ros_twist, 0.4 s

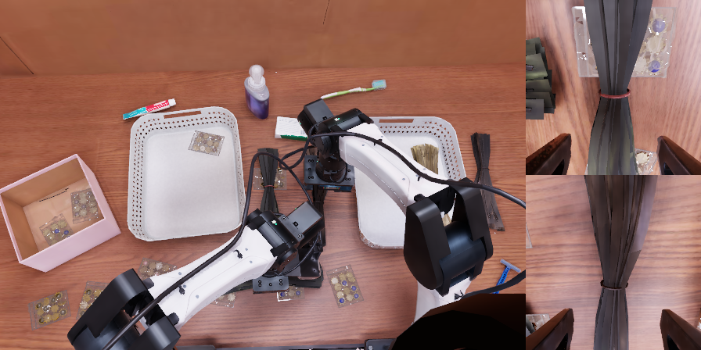R 355 -90 83, 1 0 -100, -8 -100 0, 52. L 168 41 82, 0 1 -100, -100 -3 0, 53. Camera 6 58 896, 42 -1 -91, -3 -100 0

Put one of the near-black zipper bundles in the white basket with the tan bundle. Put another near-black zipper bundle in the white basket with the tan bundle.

right_twist: {linear: {x: -0.004, y: -0.002, z: -0.094}, angular: {x: 0.00, y: 0.03, z: 0.02}}
right_gripper: {position: 0.052}
left_twist: {linear: {x: -0.005, y: 0.009, z: -0.092}, angular: {x: 0.00, y: 0.01, z: 0.03}}
left_gripper: {position: 0.052}
